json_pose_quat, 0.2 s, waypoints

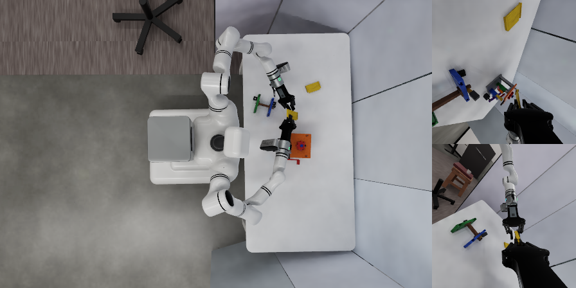R 352 131 182, 27 91 -30, 65 6 76, 4. L 363 174 169, 48 -80 -35, 65 6 76, 13. Camera -17 -50 2007, 0 3 -100, 100 -2 0
{"right": {"position": [0.352, 0.131, 0.182], "rotation": [0.107, -0.363, -0.721, -0.580], "gripper": 0.004}, "left": {"position": [0.363, 0.174, 0.169], "rotation": [0.570, 0.684, 0.455, -0.026], "gripper": 0.013}}

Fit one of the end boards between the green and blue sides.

{"right": {"gripper": 0.000}, "left": {"position": [0.367, 0.166, 0.166], "rotation": [0.570, 0.683, 0.457, -0.025], "gripper": 0.011}}
